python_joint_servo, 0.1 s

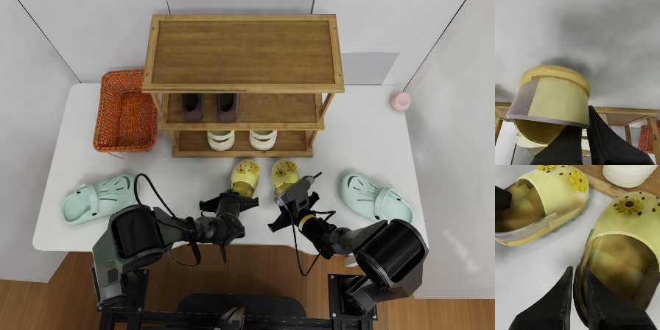R joints 40 98 -12 3 -37 2, 241 -109 67, 55 46 -70, 61 -79 -4, 9. L joints -68 114 -49 73 40 46, 263 40 57, 65 4 -76, -9 100 -3, 5. Camera -25 -31 1021, 37 2 -93, 4 -100 -1
right.servo_j([0.695, 1.702, -0.215, 0.046, -0.647, 0.040])
right.gripper.move(0.009)
left.servo_j([-1.179, 1.989, -0.864, 1.279, 0.698, 0.807])
left.gripper.move(0.005)

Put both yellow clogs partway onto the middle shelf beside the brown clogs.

right.servo_j([0.698, 1.676, -0.220, 0.065, -0.636, 0.025])
right.gripper.move(0.000)
left.servo_j([-1.186, 1.960, -0.859, 1.276, 0.724, 0.803])
left.gripper.move(0.000)
